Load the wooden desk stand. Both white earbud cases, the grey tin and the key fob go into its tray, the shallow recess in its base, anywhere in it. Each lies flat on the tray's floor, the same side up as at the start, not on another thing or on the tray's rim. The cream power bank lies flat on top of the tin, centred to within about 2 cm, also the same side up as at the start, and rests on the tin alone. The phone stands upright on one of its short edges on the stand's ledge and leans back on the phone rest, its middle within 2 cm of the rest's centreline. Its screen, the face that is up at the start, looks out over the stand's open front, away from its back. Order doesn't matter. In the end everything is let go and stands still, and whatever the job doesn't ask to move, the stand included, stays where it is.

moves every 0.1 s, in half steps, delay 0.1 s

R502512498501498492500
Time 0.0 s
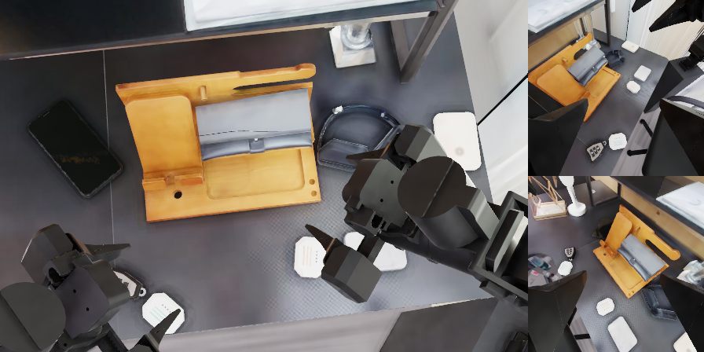C576 R521672288436566540551497586087 L472669268563564544561495421085

R506526496499496484500
R513560493497490464500
R519582491496486450500
R525608488493480435500
R527618486491476429500
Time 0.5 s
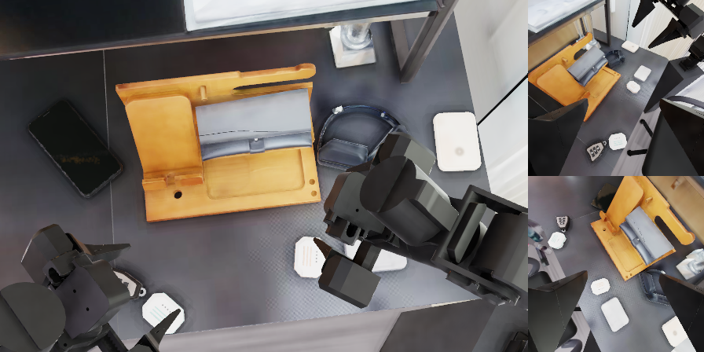C576 R524685286453582532541487590086 L472669268563564544561495421085

R529622484487472427500
R529620484483470429500
R529618484479470432500
R529618484477470432500
R525600486476474444500
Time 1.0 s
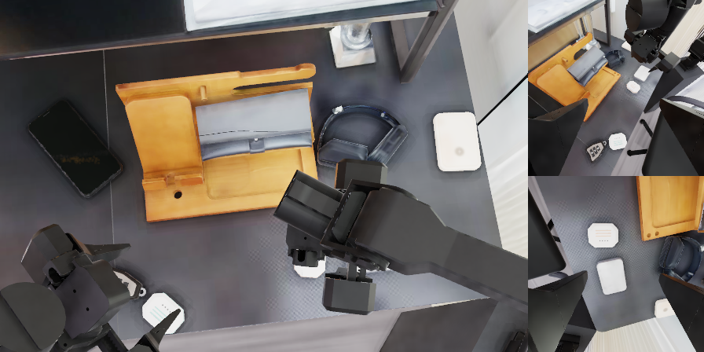C576 R532714282505599513507487599086 L472669268563564544561495421085

R521582490479478454500
R511552493486486471500
R506534494489490481500
R502514500495496492500
R502504500
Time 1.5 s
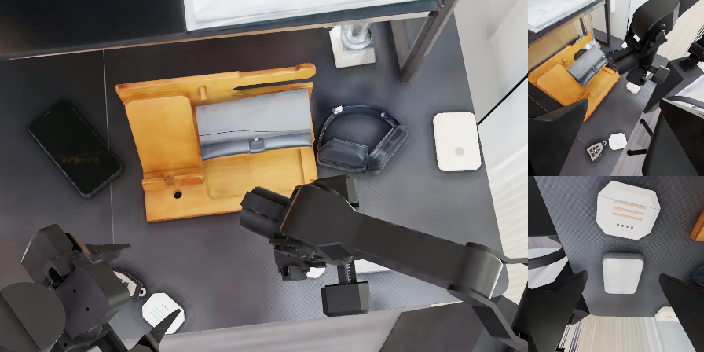C576 R536729280533594502490501600086 L472669268563564544561495421085

hold
hold
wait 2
R504512502500500500496
R510524503
R516534503
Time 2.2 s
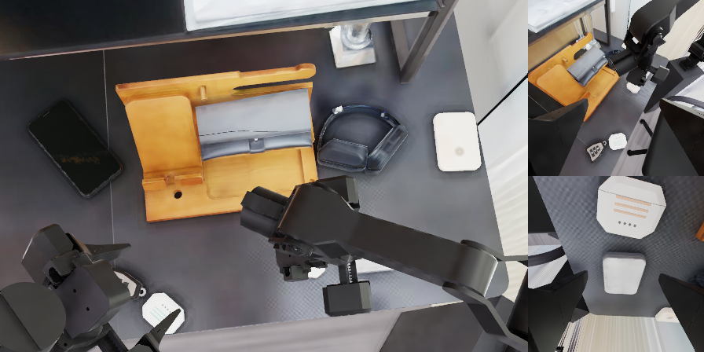C576 R537730280534594501490502599082 L472669268563564544561495421085

R516538505
R512532503
R510526501
R504514500
R502506502
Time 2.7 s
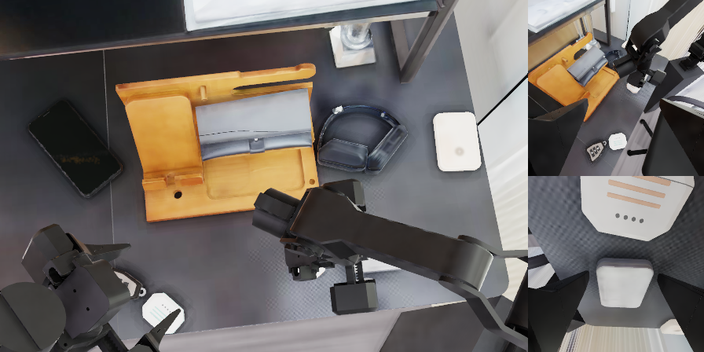C576 R540738281534594501490502600082 L472669268563564544561495421085

R500500502502500500472
R500500500502500500472
R500500500500500498486
R500500500500500498495
R498500500500500500495
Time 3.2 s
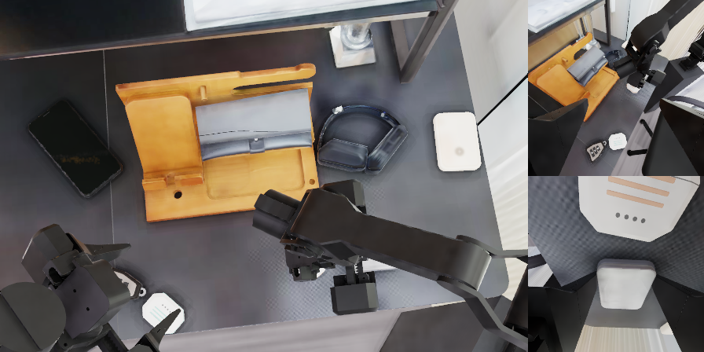C576 R540738281534594502490502599059 L472669268563564544561495421085

R500500500500500500495
R500500500500500500505
R498486500
R498472500
R490454503500490502500
R484440503498480504500
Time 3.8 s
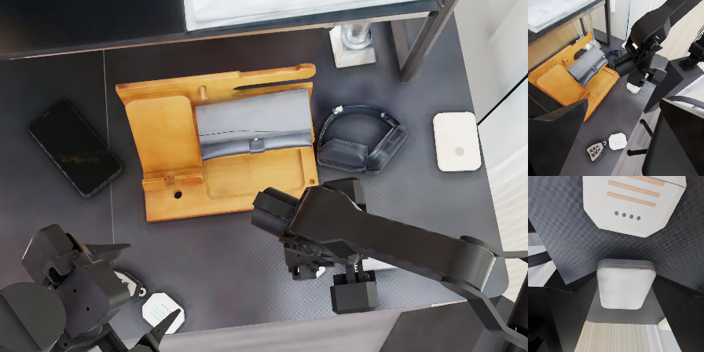C576 R540734281534594502490502599059 L472669268563564544561495421085

R465452509495454508500
R451470516495434512500
R442486520497418510500
R438490521499414510500
R436494521504410506500
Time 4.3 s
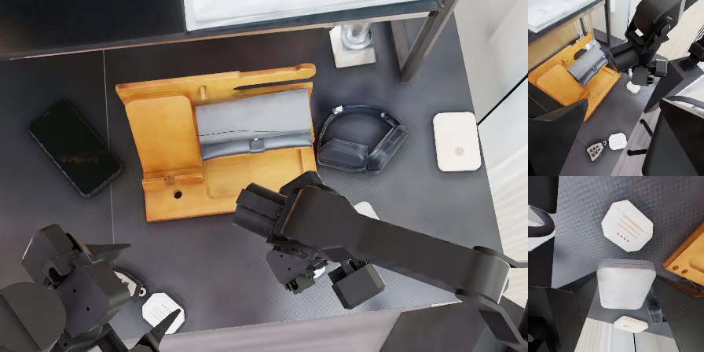C576 R531727285525596511450503586059 L472669268563564544561495421085

R436492521506410502500
R438494521510412499500
R438492521512414497500
R444498526514422495500
R447500532514430495500
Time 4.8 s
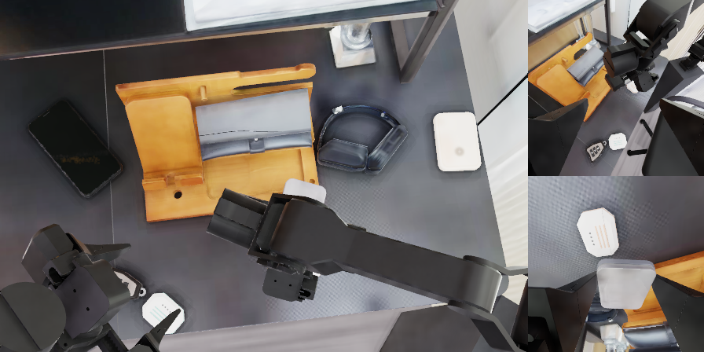C576 R514725292505596528402500519059 L472669268563564544561495421085

R465516543510456497500
R478528552506478498500
R491526541502492498500
R496518530
R497508512
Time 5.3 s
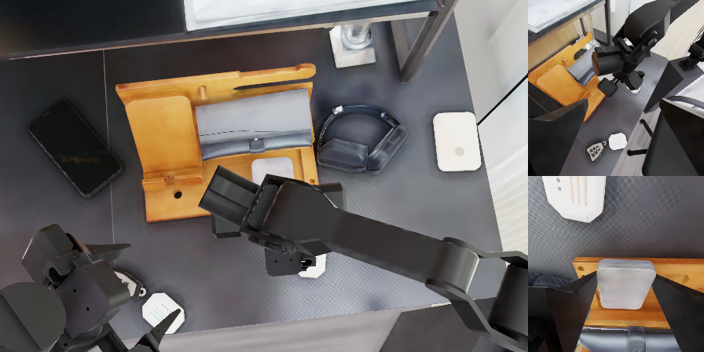C576 R507730302499594534401502490059 L472669268563564544561495421085

R498502504
hold
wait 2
R499502512
R496504524
R497508538
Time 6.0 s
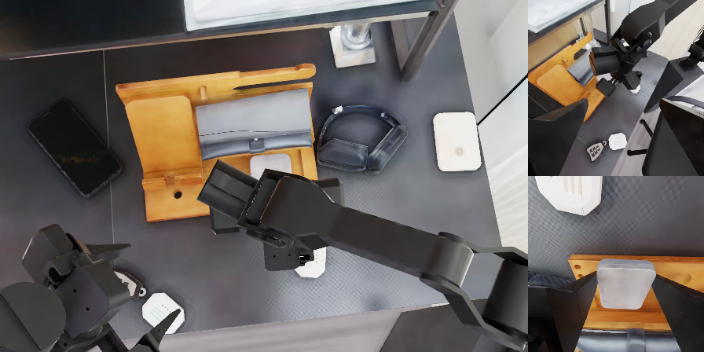C576 R506731304498594534401502490059 L472669268563564544561495421085

R497510546
R497514538
R496514530
R497514518
R497512512
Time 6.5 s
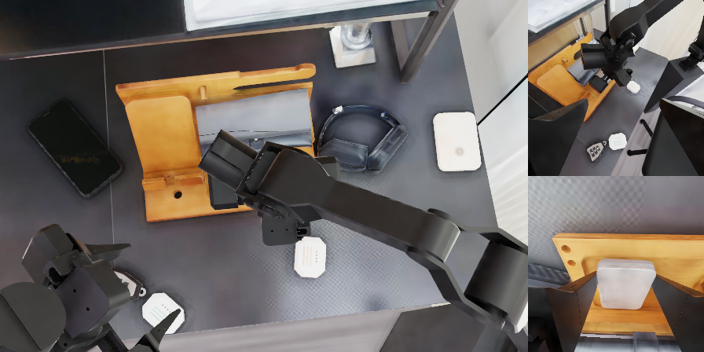C576 R506735313498594533401502490059 L472669268563564544561495421085

R500508506
R502502504
R500498500500502500515
R500500500500502500515
R500500500500500500509
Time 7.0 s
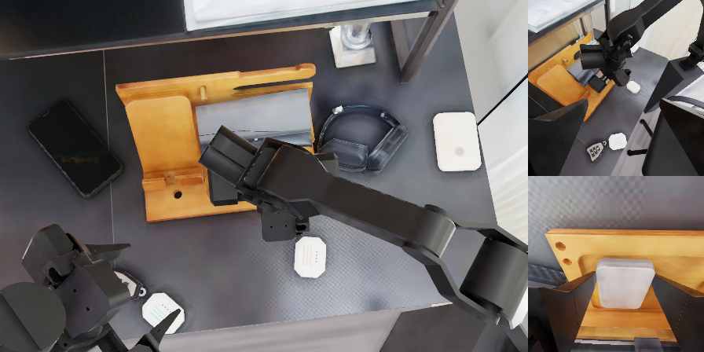C576 R505736314498594533400502490070 L472669268563564544561495421085

hold
hold
hold
R500486496
R503474490
R502452470
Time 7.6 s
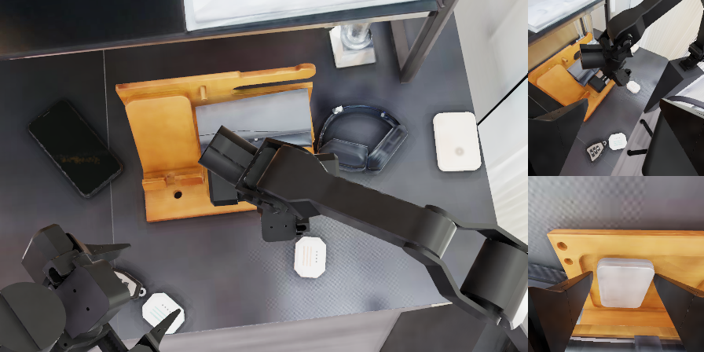C576 R506734314499594533401502490072 L472669268563564544561495421085

R504440450
R543458459506500504500
R582482476511500509500
R612502504519502511500
R621506521523500514500
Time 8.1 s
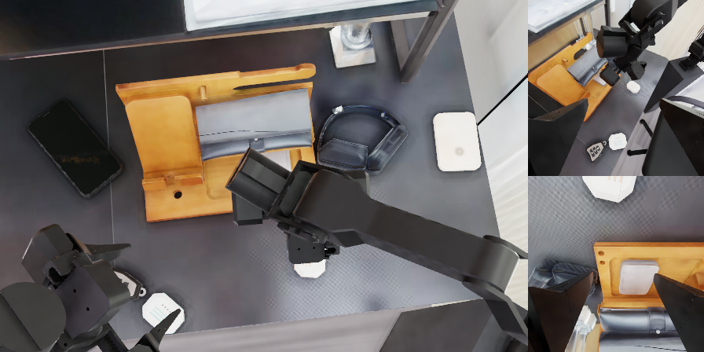C576 R514725306496593537400500491072 L472669268563564544561495421085

R628510528519500511500
R630510528516502507500
R631512524508502503505
R630510526504502498505
R631510524495502492507
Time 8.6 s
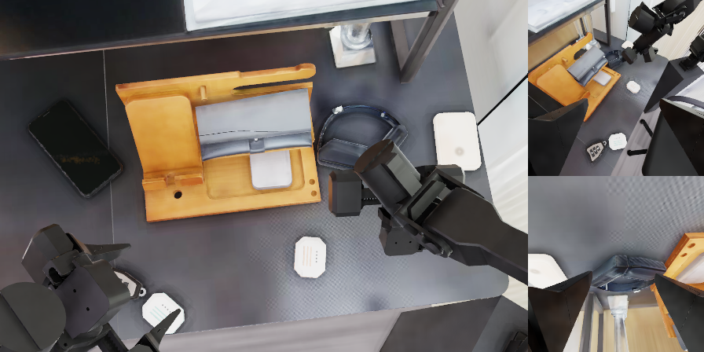C576 R546726312489586550401493492074 L472669268563564544561495421085

R631510524491504487505
R615508521489504487506
R599510517489504489500
R563504513492502493500
R539502509496502496500
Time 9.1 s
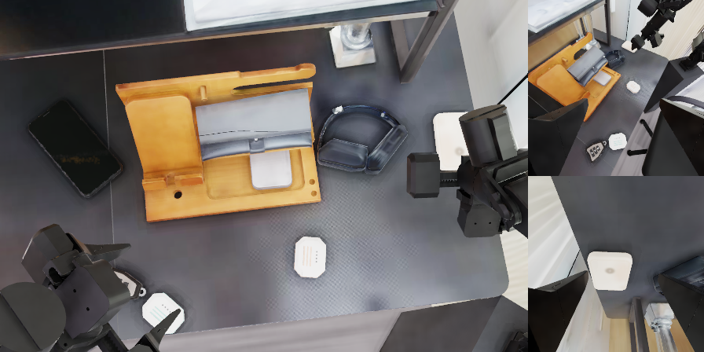C576 R577729317498590543400500495084 L472669268563564544561495421085

R516500503
R506500500
hold
hold
hold
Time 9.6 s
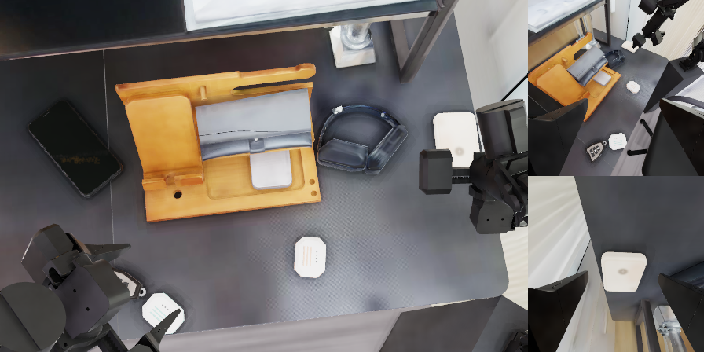C576 R581729318500591542400502496084 L472669268563564544561495421085

hold
R497510510
R497522518
R496532522
R496536522
R499532518
R499526512
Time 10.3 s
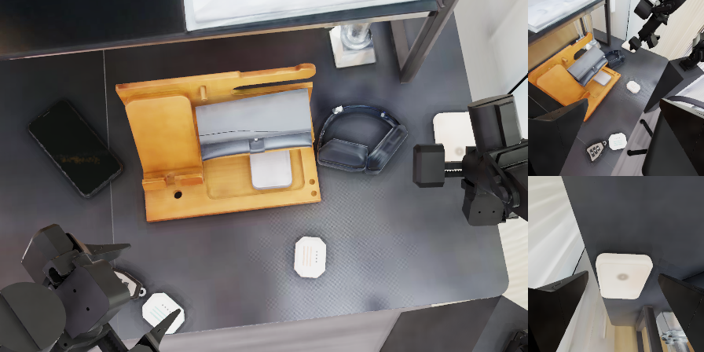C576 R580735321500591542400502496084 L472669268563564544561495421085

R500514506
R500506500
R500500500500500500473
R500500500500498500473
R500500500500500500486
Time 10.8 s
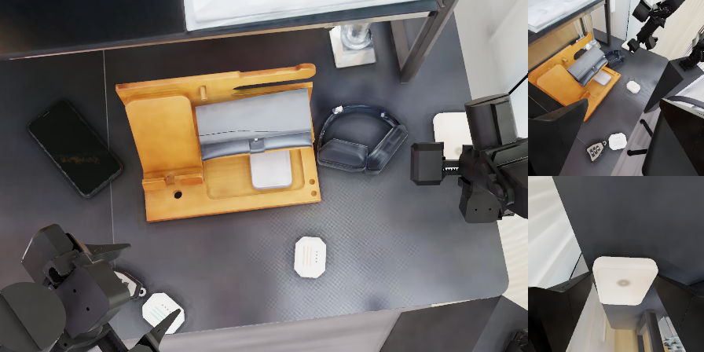C576 R580738323500591542400502496067 L472669268563564544561495421085

R500500500500500500494
R500500500500500500494
R498500500500498500494
R502502498500500500504
hold
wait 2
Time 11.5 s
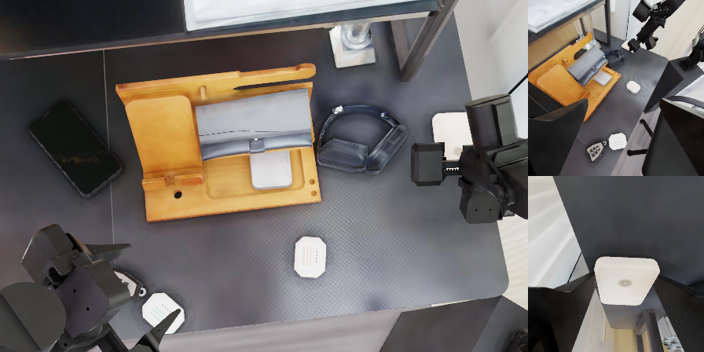C576 R580738323499591542400502495063 L472669268563564544561495421085

hold
R500484500
R500470498
R487450487
R476434478504500504500
R439452455509500511500
R408476437513500515500
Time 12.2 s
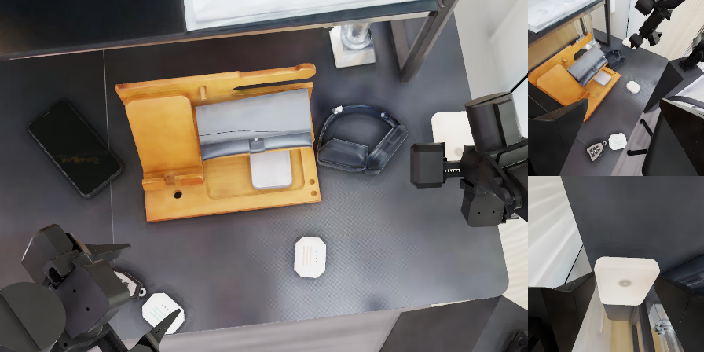C576 R576728319498590543400500495063 L472669268563564544561495421085

R389490427513500515500
R389490429513500515500
R387490435511500513500
R386488441507502511500
R381486453502504504500
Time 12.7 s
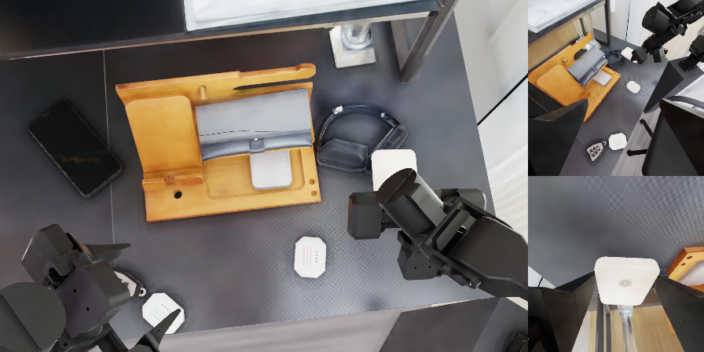C576 R549725302489585552401490494063 L472669268563564544561495421085

R379488461496504500500
R374488472490504493500
R373488480487504489500
R376488491487506487500
R380490495487506487500
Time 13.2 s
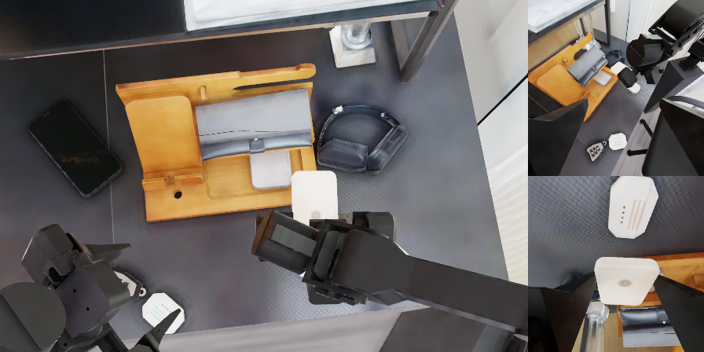C576 R519723294495588547400496498063 L472669268563564544561495421085

R420510518491504491500
R459526539494504496500
R487528541
R492518529
R497508514
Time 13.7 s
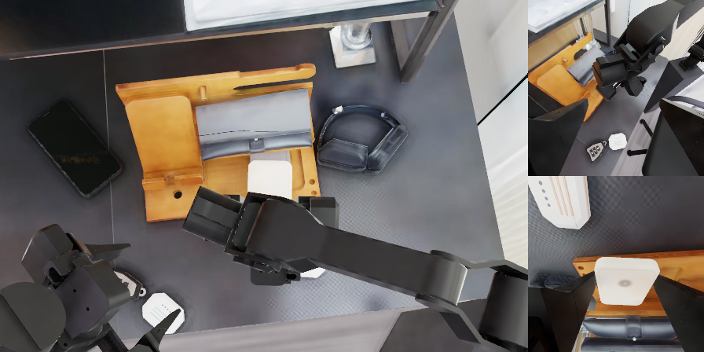C576 R505727300503591542400502502063 L472669268563564544561495421085

R498504506
hold
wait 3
R499500512
R500502524
R503508540
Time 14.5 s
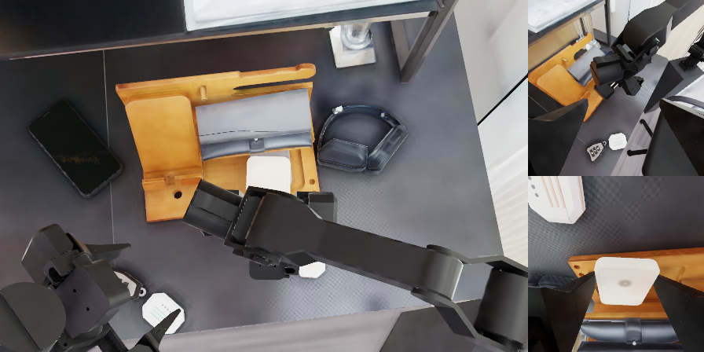C576 R505729303502591542400502501063 L472669268563564544561495421085

R502508548
R503508544
R501508538502500500500
R498510526
R499510518
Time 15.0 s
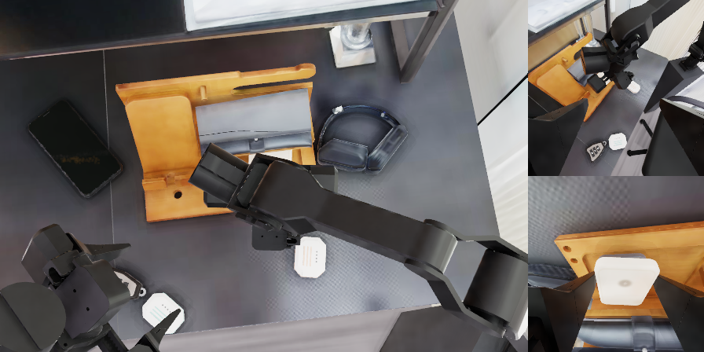C576 R505731313502591542400502502063 L472669268563564544561495421085

R501506508
hold
R500500500500500500514
R500500500500500500514
R500500500500500500510
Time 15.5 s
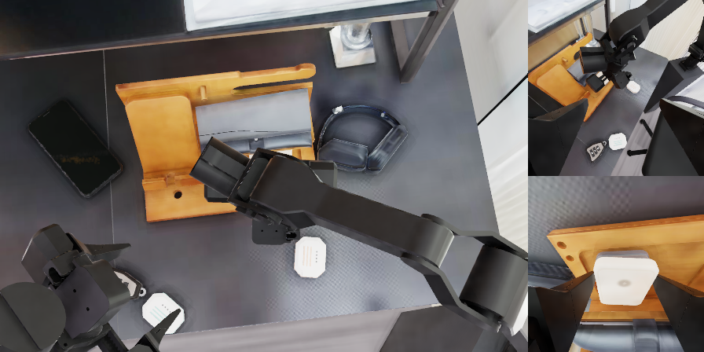C576 R505732314502591542400502502073 L472669268563564544561495421085

hold
hold
hold
R500486500
R500472498
R518476495496496500470
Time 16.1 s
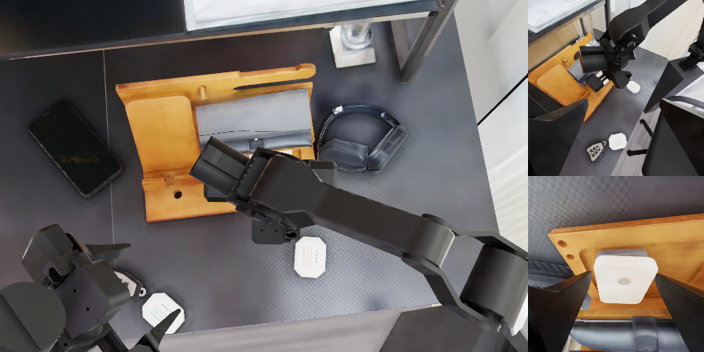C576 R505732315502591542400502502076 L472669268563564544561495421085

R537488493492492499470
R549500492490488497460
R549504492490486499469
R539516493492488499471
R523528494494490500492
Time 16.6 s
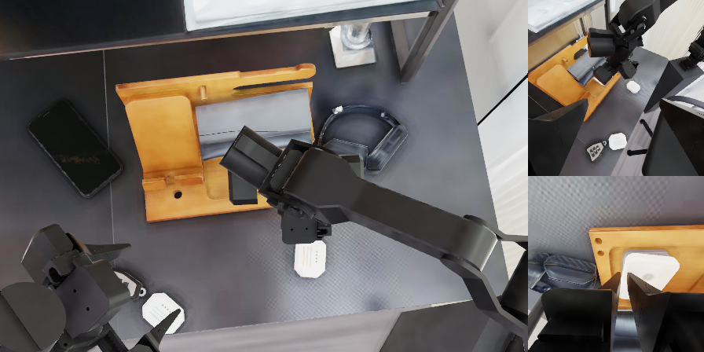C576 R513728313500593537400502494008 L472669268563564544561495421085

R507536492498490500500
R500536496500492500500
R477522490502494500500
R457506485504498500500
R445496484506500500500
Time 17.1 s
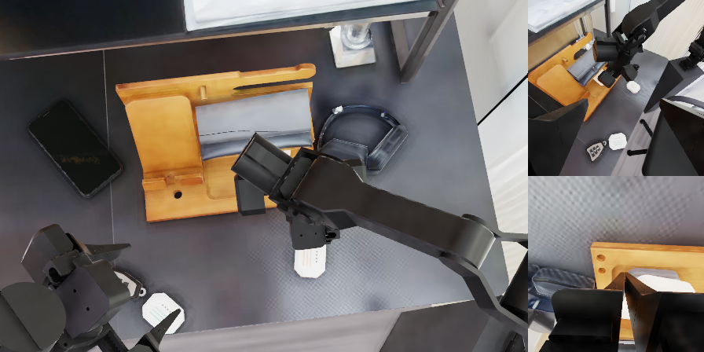C576 R513735311497594535401501486000 L472669268563564544561495421085

R447498488506502500500
R446500492506500500500
R444500496506500500500
R446498502506500500500
R447498508506500500500
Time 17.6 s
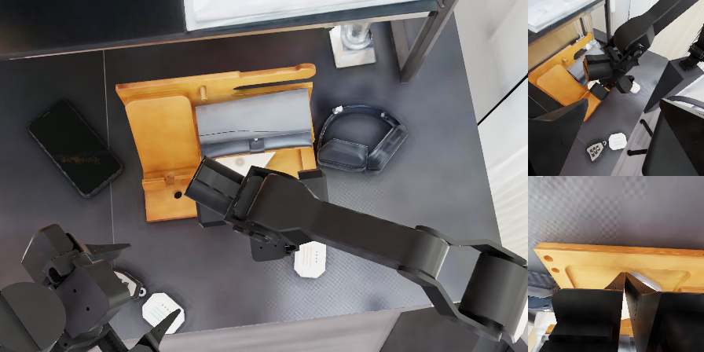C576 R501735309496592540401502486000 L472669268563564544561495421085

R451500516506500500500
R452498522506500502500
R462498523506500500500
R470502524506502500500
R478502520
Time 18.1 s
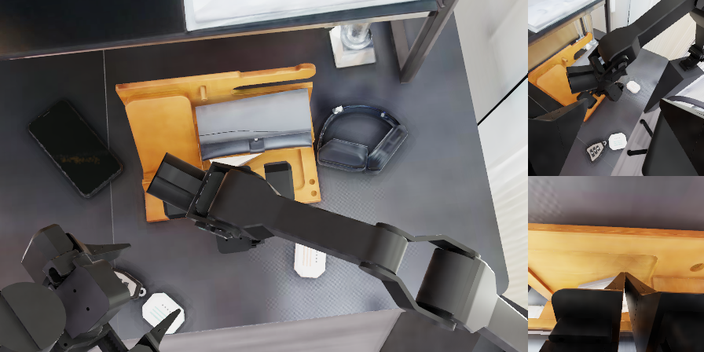C576 R488735313495590544401501487000 L472669268563564544561495421085

R482502521504500500500
R493502514
R498502504
hold
hold
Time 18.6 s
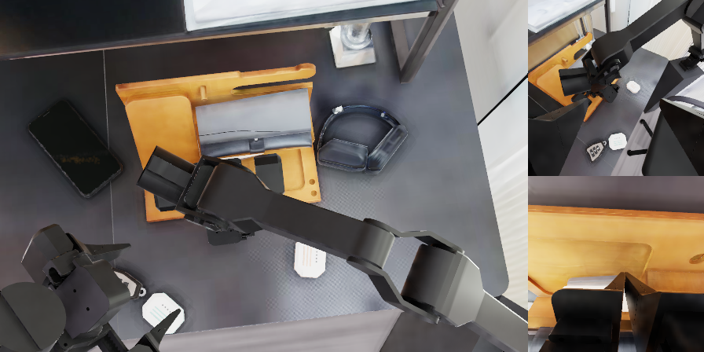C576 R485735316495588547401502487000 L472669268563564544561495421085

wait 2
R507494492 L494512502500504504500
R509486485 L486526503499508510500
R521472461500500500517 L471560506500522522500
R529458440498500500517 L459586507500534532500
R550452446498502506540 L447610508497542536492
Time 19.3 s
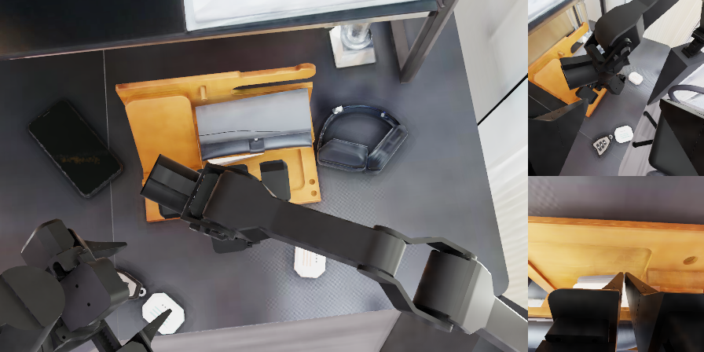C576 R487732313495588547401502487002 L469675268561569540556498417085

R569450461499506512525 L443618508495546538492
R590454497498510522526 L441620510493550536493
R599454521498510528509 L441620508492554531500
R604456534496512530517 L441620510490554527493
R602456530494510530509 L441618510490554525500
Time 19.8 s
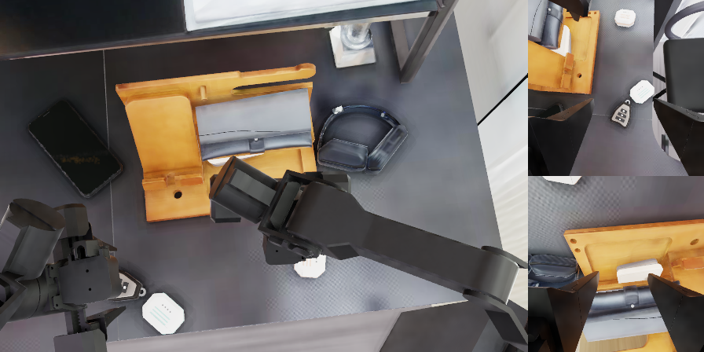C576 R508718308484587546401485494060 L454707271547588510512505401071

R602456530494510530515 L449602508491548519500
R602458530494510530508 L455588507491542515500
R584462524496508526512 L471558506493530510500
R571468519497506520505 L482538503496520506500
R547480514497504512506 L492516499498508502500
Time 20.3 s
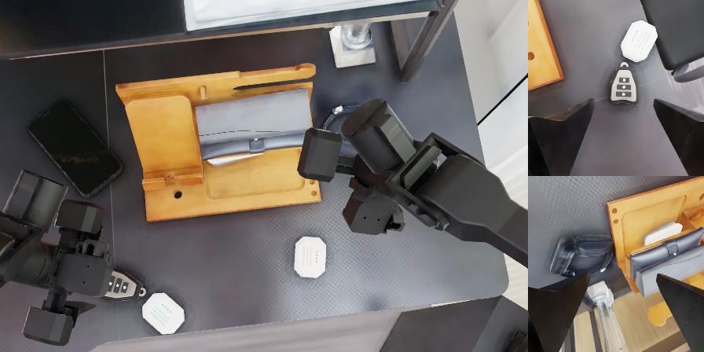C576 R532707315468583545408462505082 L444729271534593489477497403071

R529488508497502508500 L498506498
R512496501
R504498498
hold
hold
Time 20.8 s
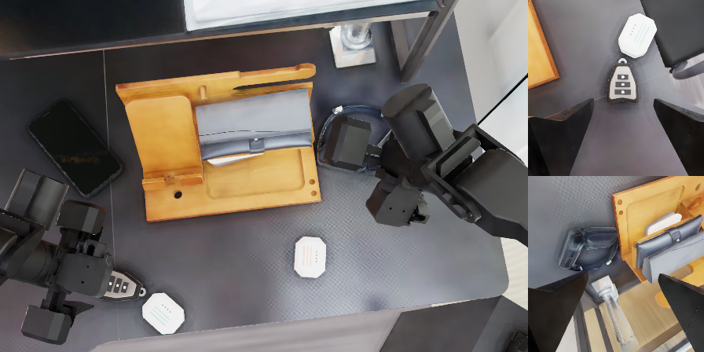C576 R537705317464582544410457507084 L443730271533593487475496403071

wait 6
L504512500500502500492
L508526499500504500492
L512536497
L512538495
L510532497
L508526499
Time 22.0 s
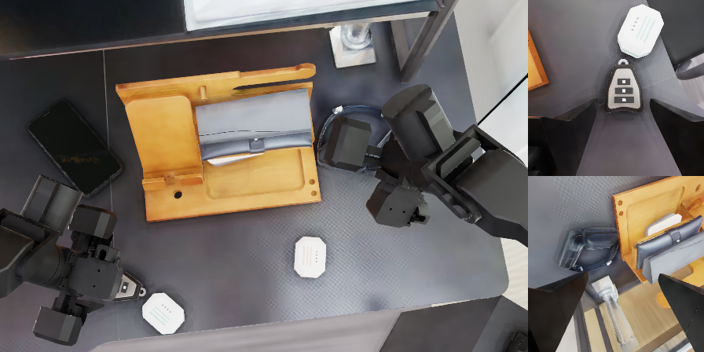C576 R537705317464582544410457507084 L445737271533593487473496404062

L506514498
L502504500
L500502500500502500474
L500500500500502500474
L500500500500500500487
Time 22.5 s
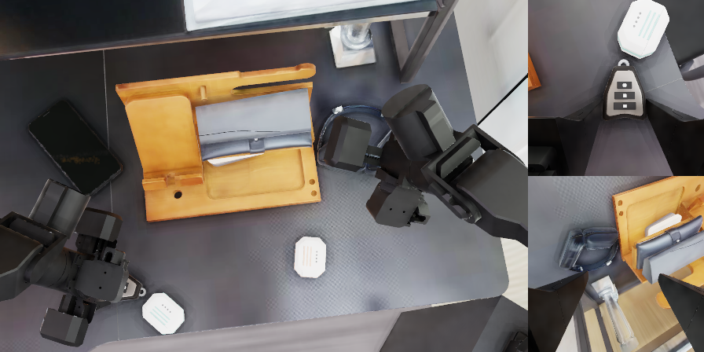C576 R537705317464582544410457507084 L446739270533593487473496404047

L500500500500500500492
L500500500500500500492
L500500500500500500492
L498488500
L498474500
L506452504500494502490
L512438507500486502490
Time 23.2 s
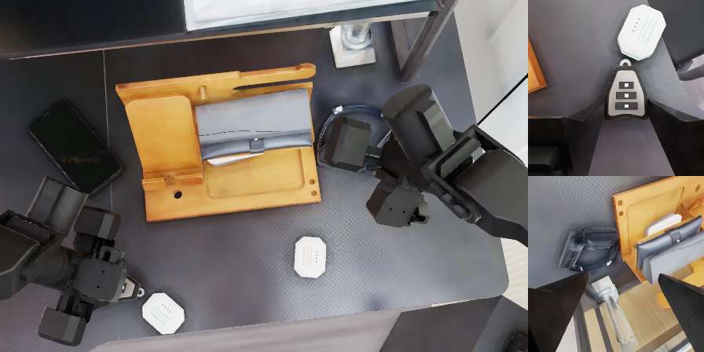C576 R537705317464582544410457507084 L446737271533593487473496404045

L547454514500458506490
L577476520499434510490
L596492525497418508490
L600494530500414504490
L602498528502414500490
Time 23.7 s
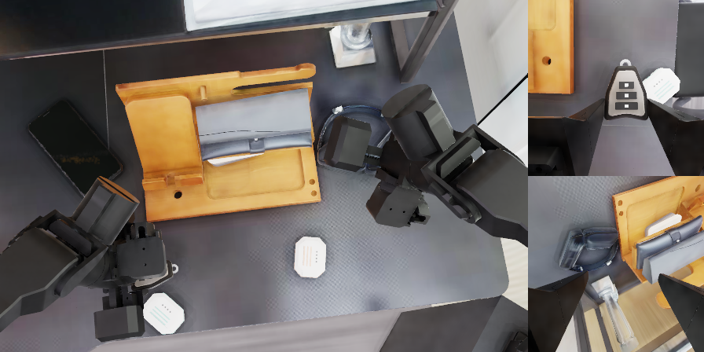C576 R537705317464582544410457507084 L461729276530595501521494402045

L602496526504414498490
L600498528504414494490
L598498525505416490490
L571518519505440490490
L545534513504462494490
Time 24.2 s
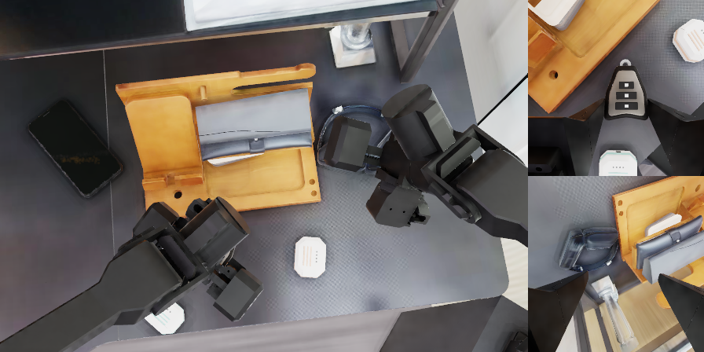C576 R537705317464582544410457507084 L484729282523594524580495441045

L519538507502484498490
L506530504502494500490
L502512502
L500504502
hold
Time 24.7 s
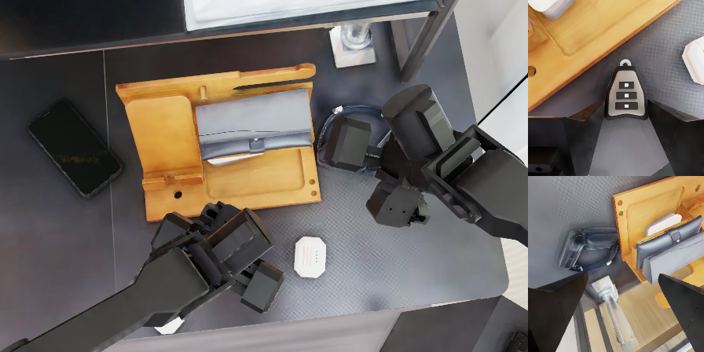C576 R537705317464582544410457507084 L488736283521594528587495450045

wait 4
L498506500
L498514500
L496520500498500500490
L496520500
L498512500
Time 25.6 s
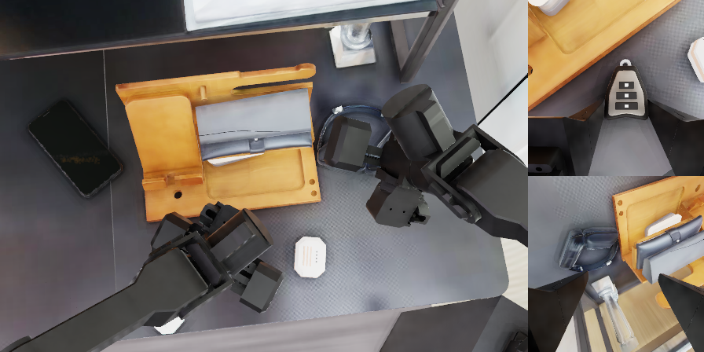C576 R537705317464582544410457507084 L487738284521594528587495450045

L498506498
L500502498500500500514
L498502498500500500513
L500502498500500500509
hold
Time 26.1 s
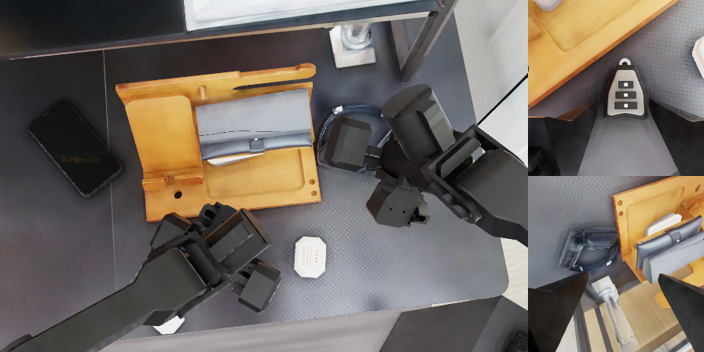C576 R537705317464582544410457507084 L487740284522594528587495450058

hold
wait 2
R490502493500502500500 L500486500
R481506487498504500500 L498472500
R458514469496508500500 L492448499
R441520455496514500500 L484434501502498498500
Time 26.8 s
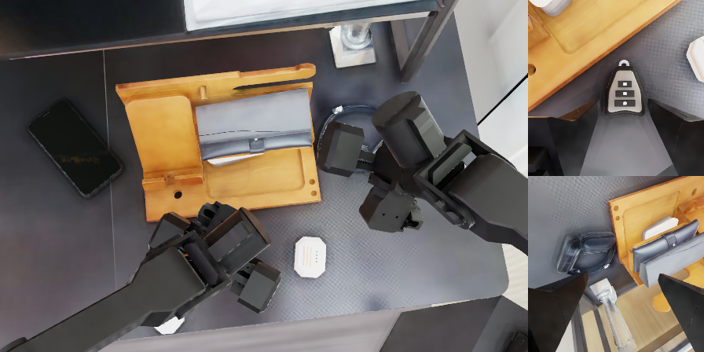C576 R534706314465583544410457508084 L487736283522594528587495450057

R422524440496516498493 L453422513511488493505
R413526435496518498493 L424420524517478487505
R409526431496520498492 L409418531519476485509
R409528431494520498500 L410416529519476483506
R411530433494520494493 L410416529519476483509
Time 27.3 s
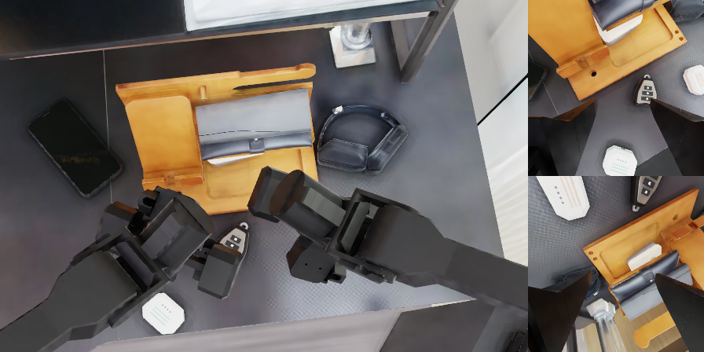C576 R514712298473585546411460522073 L471716288525588541592492462064

R413534433495520492500 L408418529519478481505
R417538434491520483500 L410416529519478481509
R421546436488522477500 L410416529518478479506
R438546449488520471500 L412416527518480479509
R455546460489518465500 L412416527518482479505
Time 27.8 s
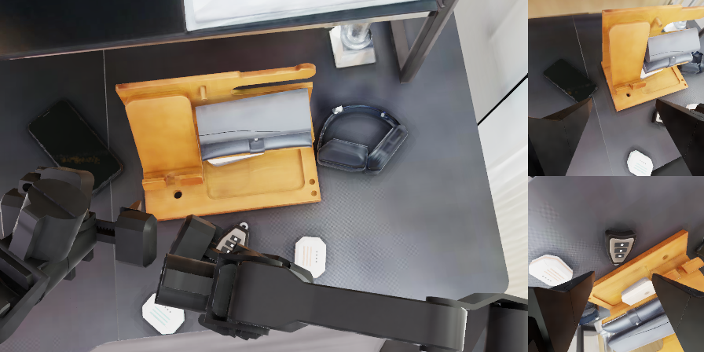C576 R493722282494590543412475540068 L448694296528574561596481479077

R470534476492514473500 L424428524515486483507
R483522485495508484500 L436438521513488485500
R492512495498504494500 L459460513509492489500
R496504498 L473474506507494492500
L492488501
